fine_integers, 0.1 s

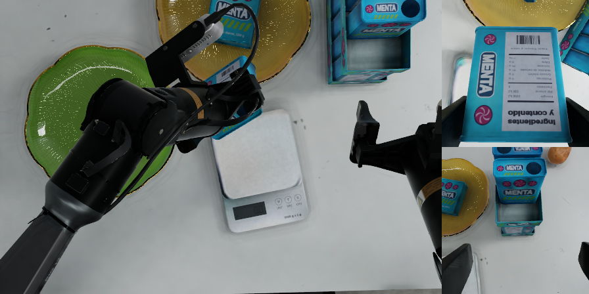R 323 -236 246, 64 -4 -77, -3 -100 2, 99. L 340 -29 158, 8 -42 -90, 43 -80 41, 80. Camera 288 -29 805, 0 2 -100, -4 -100 -2
32321,-23568,24621,29240,-350,10652,9917,34029,-2920,15782,26272,6194,-279,8001

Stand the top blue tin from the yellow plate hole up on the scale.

32321,-23575,24614,29244,-346,10647,9966,32191,-3531,15651,25415,8605,-2296,7000
